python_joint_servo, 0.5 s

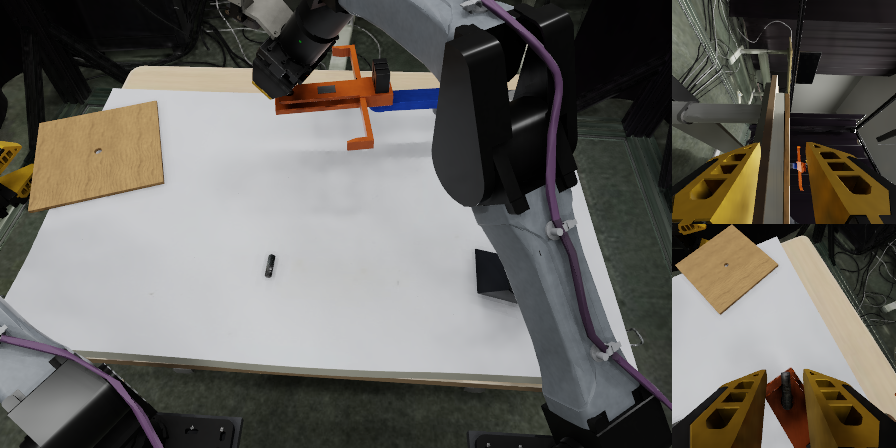R joints 32 140 136 -55 -19 -28, 471 132 130, 24 54 -81, 91 -42 0, 31. L joints 56 160 93 63 84 -88, 421 563 -1, 89 -46 -1, 2 2 100, 40. Camera -85 -3 556, 58 6 -81, 6 -100 -3
right.servo_j([0.567, 2.450, 2.382, -0.951, -0.332, -0.480])
right.gripper.move(0.031)
left.servo_j([0.983, 2.795, 1.627, 1.105, 1.461, -1.541])
left.gripper.move(0.040)

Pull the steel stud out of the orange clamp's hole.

right.servo_j([0.556, 2.472, 2.393, -0.946, -0.368, -0.523])
right.gripper.move(0.030)
left.gripper.move(0.041)
